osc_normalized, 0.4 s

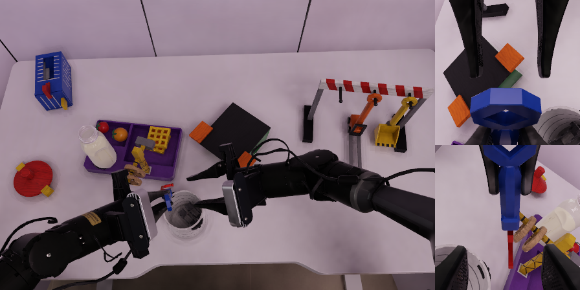R 219 57 208, 3 91 -41, 84 19 50, 42. L 201 117 220, 52 -64 -57, -82 -20 -54, 14. Camera -6 7 850, 44 2 -90, -1 -100 -3

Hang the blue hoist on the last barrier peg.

[0.008, 0.182, -0.057, -0.001, -0.021, 0.000, 0.15, 0.000, 0.000, 0.000, 0.000, 0.000, 0.000, 1.00]
